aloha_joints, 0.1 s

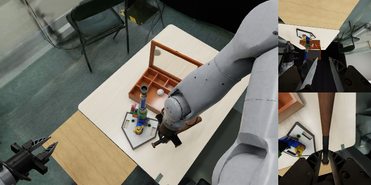R joints 27 -49 -83 -121 -121 -10 -13, 223 -199 108, -11 25 -96, -99 -1 11, 14. L joints 97 -71 -108 -111 -170 -26 84, 382 160 246, 41 -76 -50, 88 48 -1, 31. Camera 91 -19 902, 41 -23 -88, -48 -88 0
[1.701, -1.235, -1.893, -1.946, -2.974, -0.453, 1.461, 0.40, 0.474, -0.852, -1.450, -2.111, -2.119, -0.173, -0.219, 0.18]

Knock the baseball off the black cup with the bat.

[1.701, -1.235, -1.893, -1.946, -2.974, -0.453, 1.461, 0.41, 0.371, -0.887, -1.422, -2.074, -2.116, -0.162, -0.151, 0.00]
